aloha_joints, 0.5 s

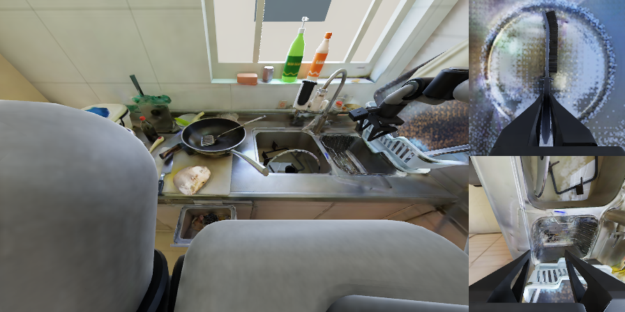R joints -54 78 -41 -87 -7 1 -81, 500 -472 182, 7 -5 -100, 100 -6 7, 59. L joints -52 71 -58 -52 60 39 -35, 419 619 41, 30 3 -95, 6 -100 -1, 12. Torso joints 557. Base. Camera 64 62 501, 70 0 -72, 0 -100 0
[-0.899, 1.233, -1.019, -0.907, 1.040, 0.677, -0.614, 0.13, -0.936, 1.354, -0.710, -1.523, -0.114, 0.009, -1.419, 0.66, 0.557, 0.000, 0.000, 0.000]

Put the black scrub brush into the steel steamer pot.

[-0.899, 1.234, -1.019, -0.913, 1.044, 0.663, -0.613, 0.45, -0.936, 1.354, -0.710, -1.523, -0.114, 0.009, -1.419, 0.66, 0.557, 0.000, 0.000, -0.001]
